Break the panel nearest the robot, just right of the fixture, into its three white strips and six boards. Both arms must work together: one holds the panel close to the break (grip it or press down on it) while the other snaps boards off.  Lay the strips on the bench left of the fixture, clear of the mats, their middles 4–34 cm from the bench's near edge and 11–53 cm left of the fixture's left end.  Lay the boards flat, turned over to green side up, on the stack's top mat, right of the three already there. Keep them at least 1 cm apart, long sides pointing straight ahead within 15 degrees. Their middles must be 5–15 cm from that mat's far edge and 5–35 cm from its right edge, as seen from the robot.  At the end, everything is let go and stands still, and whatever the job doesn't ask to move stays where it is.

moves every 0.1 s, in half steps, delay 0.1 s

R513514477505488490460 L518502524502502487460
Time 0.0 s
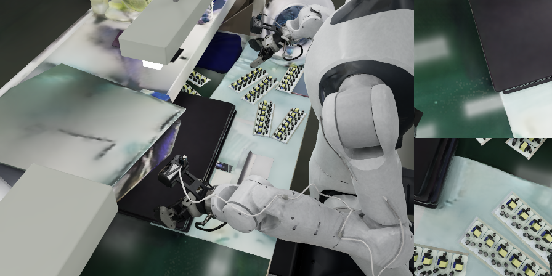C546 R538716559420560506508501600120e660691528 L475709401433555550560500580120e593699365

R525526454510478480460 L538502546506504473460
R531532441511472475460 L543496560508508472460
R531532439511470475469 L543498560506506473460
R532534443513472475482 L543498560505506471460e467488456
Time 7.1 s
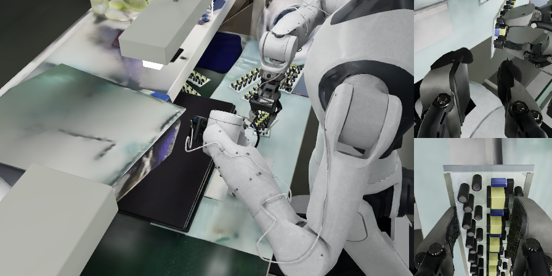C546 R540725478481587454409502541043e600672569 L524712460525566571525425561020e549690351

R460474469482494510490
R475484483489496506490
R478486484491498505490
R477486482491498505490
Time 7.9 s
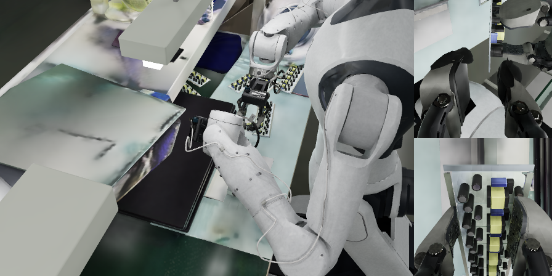C546 R532719471477577441407500537043e596674567 L524712460525566571525425561020e549690351

R491494492496498501490
R491492492494498502490
R489492493495500504490
R491494492495500504490
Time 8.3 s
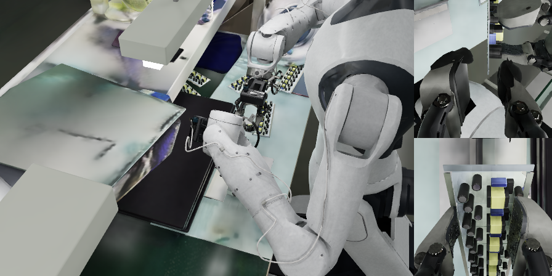C546 R530718470477575438407500536043e596674567 L524712460525566571525425561020e549690351

R496496495
hold
hold
hold
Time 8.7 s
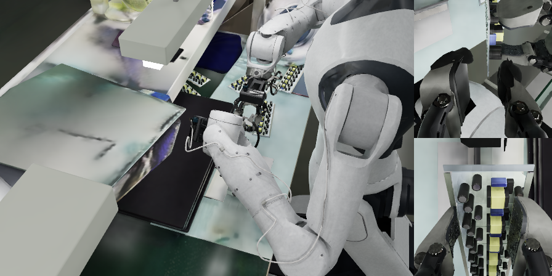C546 R529717469476574437407500536043e596674567 L524712460525566571525425561020e549690351

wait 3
L501506508
L502510514
L505508515
L504506513e484490495
L502506512e481486494
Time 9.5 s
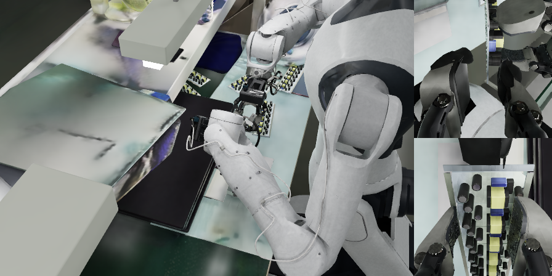C546 R529717469476574437407500536043e596674567 L525713463525565572525424560020e548691352

L500510506499502503500
L501506508
L501506510
L501502508
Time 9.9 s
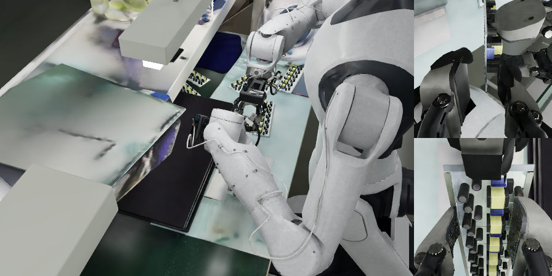C546 R529717469476574437407500536043e596674567 L525715464525566571526425561020e546689352

Le493496498
hold
hold
hold
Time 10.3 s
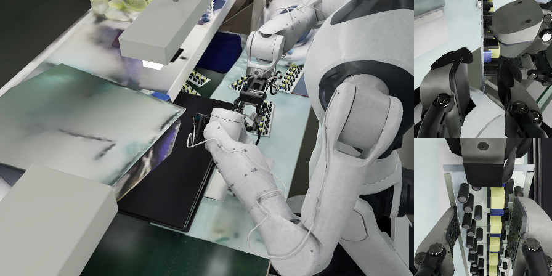C546 R529717469476574437407500536043e596674567 L525715465525566571526425560020e545689352

hold
L499502498500500500480
L500502500500500500480
L500500500500500500492
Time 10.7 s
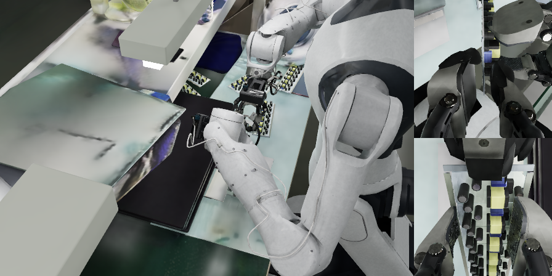C546 R529717469476574437407500536043e596674567 L525715465525566571526425561001e546689351

hold
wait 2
L502500499516502493500
L501498502532502488500
L503500501535500484500
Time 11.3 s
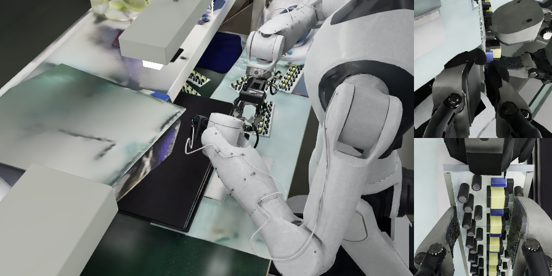C546 R529717469475574437407500536043e596674567 L525715465528557577524418551001e549690351

L503500501537498484500
L503500501537498484500
L503500501537500484500
L495500472524500490500
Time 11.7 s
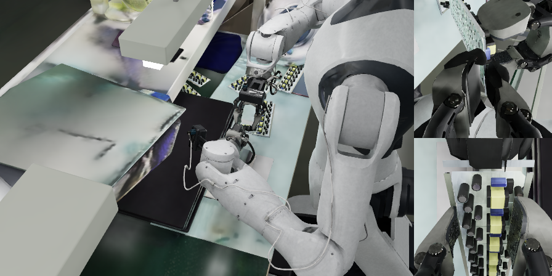C546 R529717469475574438407500536043e596674567 L525714465533531589515405528001e558692349

R501500496 L488502445511500494500
L479508429503498497500
L484508452
R498500501506486511490 L491520453496500501500e495470466
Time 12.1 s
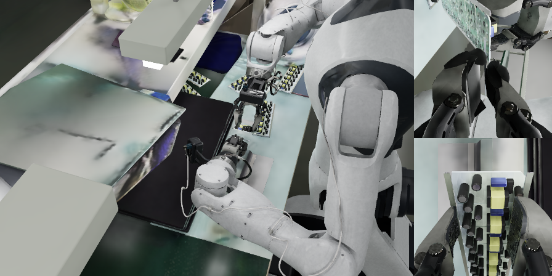C546 R529717469476574437407500536043e596674567 L522714454533525591512403522001e561689345

R498500501509472522490 L493528441492500502500e495460458
R496498501509470527490 L490540432488498502500
R497500503506482517490 L493526454492500501500
R497500505509476520490 L495526453490500501500
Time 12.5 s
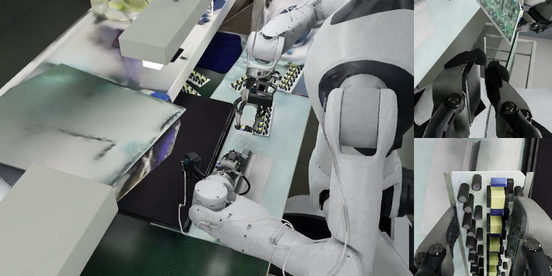C546 R530718468476573436403485519043e595674567 L521719445533529590513404526001e561684340

R499498503513462534490 L494532443490500503500e496460468
R497500503514458537490 L493538433489500504500e495454464
R499500503510472524490 L497530453490500501500
R497498503510472524490 L496526455490498501500
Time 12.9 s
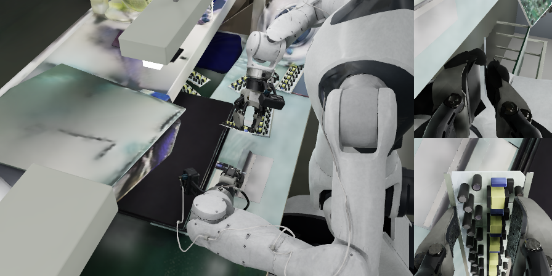C546 R530718469477574436407463492043e595673567 L519724434532535588516406532001e561678335

R497498503513462534490 L494532443489500504500
R499500503514458535490 L492538431487500504500
R501500502507472523490 L495526453492500502500e492466482
R499500503508472525490e487464513 L497526453492500502500e489464480
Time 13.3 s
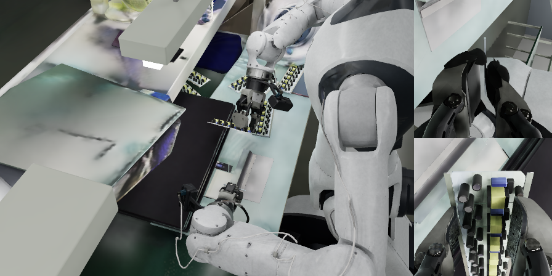C546 R531718469477574436423446465043e595672568 L518730424531541586518409538001e561673331

R497500505513462534490e482452516 L497534440488500502500
R497500509517458539490 L495540432486498502500
R496498506511472526490 L495526453490500503500
R499498503508478518490 L496526455492500501500
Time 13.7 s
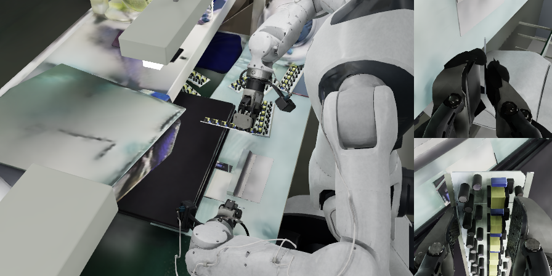C546 R531719469477573436449435443043e592666570 L517736413529548583520412544001e560668328

R495498504510474524490 L494532443490500503500
R495498504511470528490e485464507 L492538431487500504500e490472489
R497498503506480519490e487468506 L495526453490500501500e486474490
R497498505504494505490 L498532456492500501500
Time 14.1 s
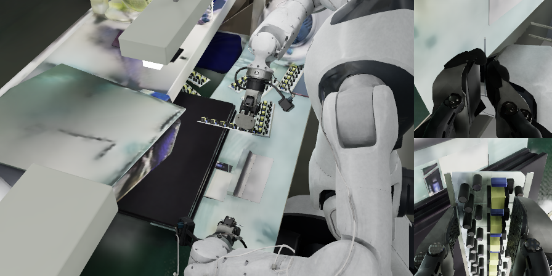C546 R531719470478574436473432431043e590661571 L515743401528554579521416550001e559665327

L495544453492500502500
L491550448492498501500
L495534466
L495532478496500501500
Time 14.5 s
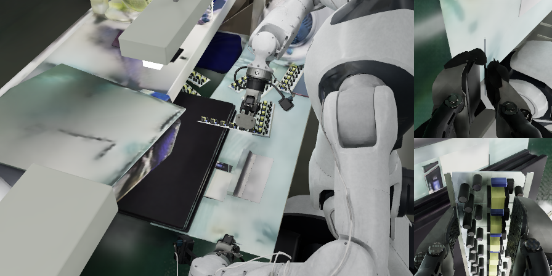C546 R531719470478574437473433431043e590660571 L514750393527558577522418554001e558666328

L496534482e488512508
L498532486e486510509
L496526487
L495520491
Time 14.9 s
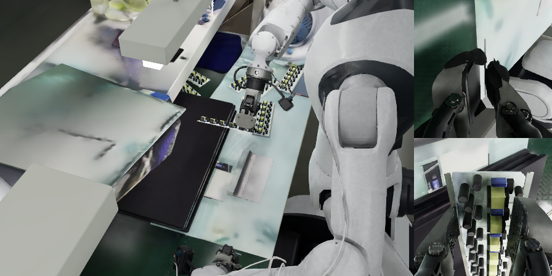C546 R531719470478574437473433431043e590659571 L514756390527559576523419555001e557668330

Re494488502 L498518494
Re494486502 L500516494
L500512494e492496501
L501512496e489494499
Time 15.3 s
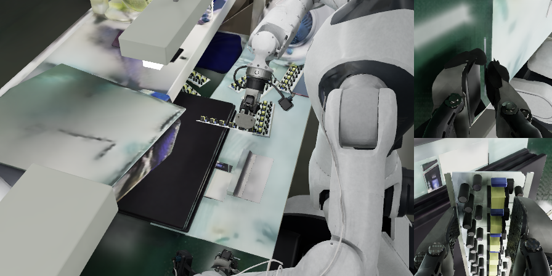C546 R531719470478574437473433431043e589658571 L513760388527559576522419554001e556671331

L499512492496500501500
L498510494
L498506494
L499504496
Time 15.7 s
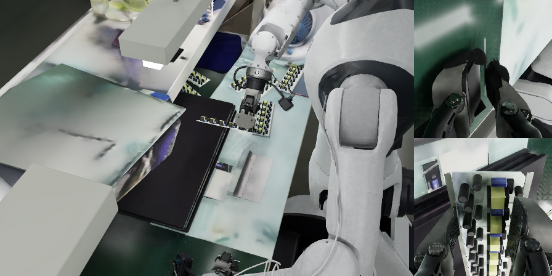C546 R531719470478574437473433431043e589658571 L513761387526560576523420555001e555670331

hold
hold
hold
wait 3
L502500499500500500520
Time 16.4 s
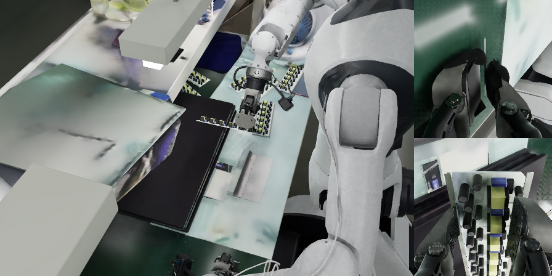C546 R531719470478574437473433431043e589658571 L513762387526560575523420556001e555670331

L502500499500500500520
L498462492500500500514
L494428481497500499505
L496414512
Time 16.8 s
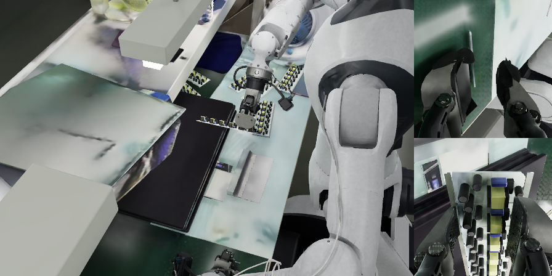C546 R531719470478574437473433431043e589658571 L513757387527559576522420555019e554667330

L504422549
L508440565
L503458562498502501500
L501466561
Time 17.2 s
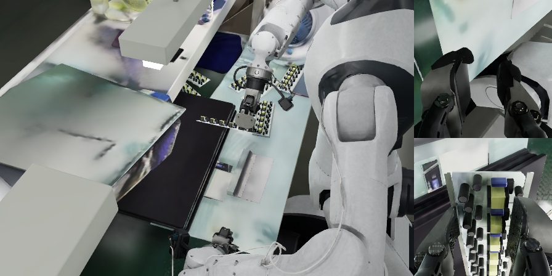C546 R531719470478574437473433431043e589658571 L512743396527560575523420556019e552654325

L500464563499500503500
L498464566
L498464564499502503500
L496464564
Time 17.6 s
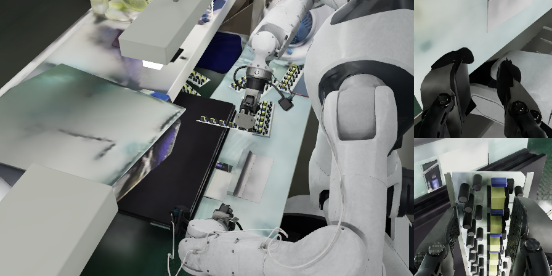C546 R531719470478574437473433431043e589658571 L512736408526562574523421558019e551653325

L497464568
L498466566500500500500
L498464566
L498462566499502503500
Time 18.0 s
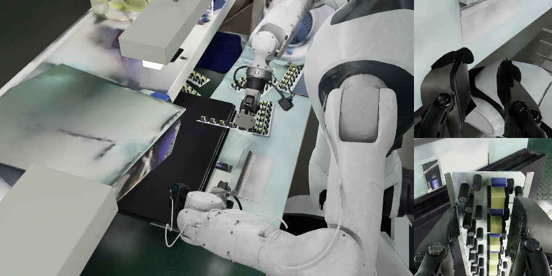C546 R531719470478574437473433431043e589658571 L511729423526563573522422559019e549658328

L498464566
L497464568
L497464568
L498462566501500502500
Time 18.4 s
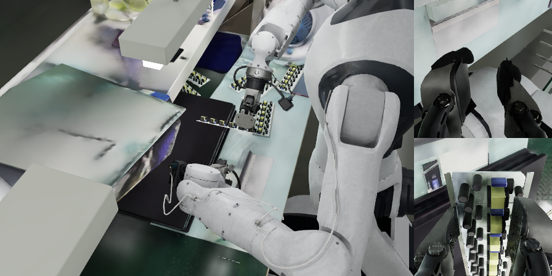C546 R531719470478574437473433431043e589658571 L511723434526564572523423560019e547665331

L498462566
L499462568499500503500e475546540
L498464566e473544545
L500466570
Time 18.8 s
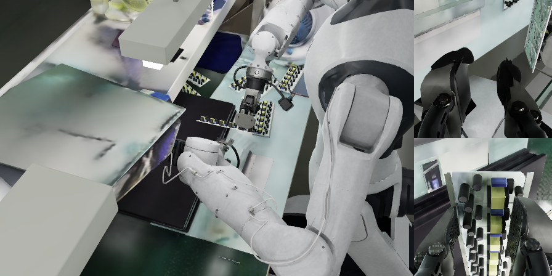C546 R531719470478574437473433431043e589658571 L511717447525565572523424561019e542673338

L501474569
L504478564
L500486540500502500500
L503502528
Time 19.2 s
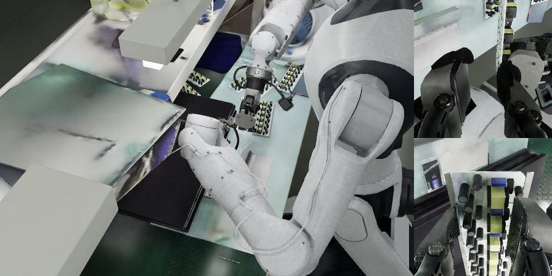C546 R531719470478574437473433431043e589658571 L511712460525565572524424561019e537679347

L505512528
L507514529
L504510524
L504508518
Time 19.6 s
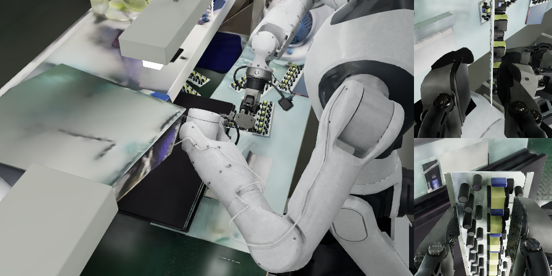C546 R531719470478574437473433431043e589658571 L512714465525565571524424561019e535682351

L502506514
L502506512
L502506512
L501506510
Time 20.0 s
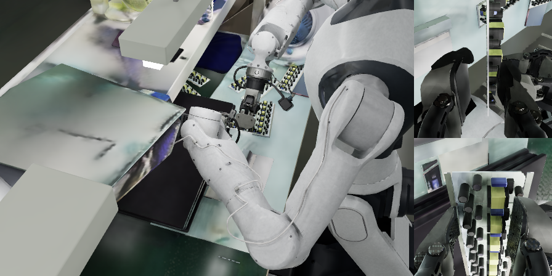C546 R531719470478574437473433431043e589658571 L513715468525565571524424561019e534683354

L501504510
L501504508
L500502506
hold
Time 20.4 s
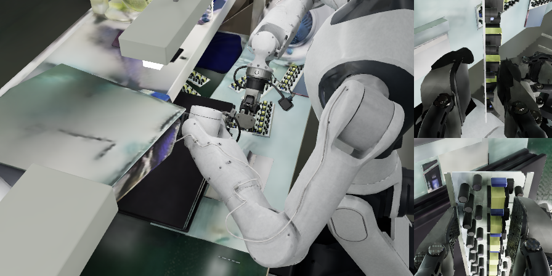C546 R531719470478574437473433431043e589658571 L513716470525565571524424561019e534684355

hold
hold
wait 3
L500500500498500501480
L500500500498500501480
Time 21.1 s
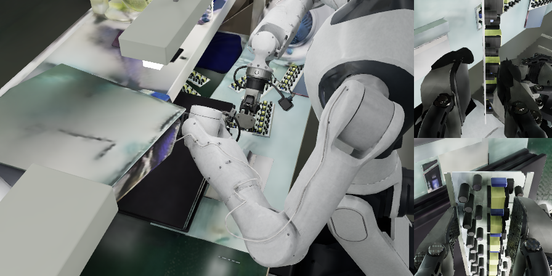C546 R531719470478574437473433431043e589658571 L513716470525565571524424561014e534684355

L500500500500500500492
hold
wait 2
L502500499515500495500
L502500499532500489500
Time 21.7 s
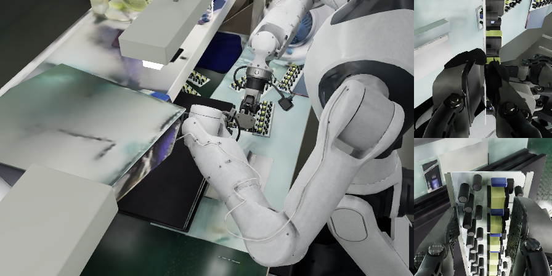C546 R531719470478574437473433431043e589658571 L513716470525564573524423559001e534685355

L501500497537498484500
L501500497535498484500
L502502499535498484500
L503502501537500484500
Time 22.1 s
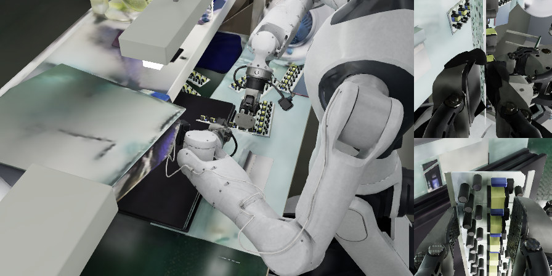C546 R530719470478574437473433431043e589658571 L513715470530541586517409538001e542688352

L498502473524500490500
L490502444511500494500
L482504426505498496500e522486470
L487506454e515492482
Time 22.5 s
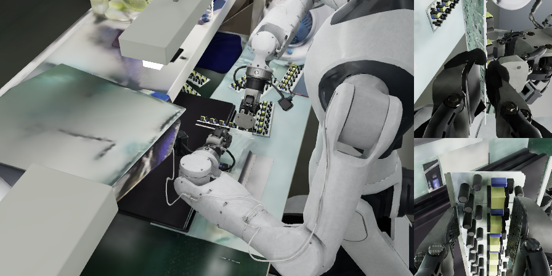C546 R531719470478574437473433431043e589658571 L512714463532524591511403522001e547689350

R501500497494514489490e498498501 L494516456496498501500
R499500498491528478490e502504499 L500524441492500502500
R501502502491532473490 L498528429490500503500
R500500500494520483490 L500520454494500502500
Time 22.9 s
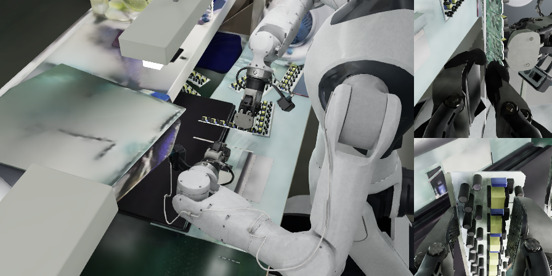C546 R530718470477574437454434441043e589659571 L511718451532527591512404525001e551685344

R500500500493526477490 L500522454494500500500
R499500503486542465490 L502526441490500501500
R500502500485548461490 L498532429489500504500
R499504503492528475490e500500500 L500520456492500502500
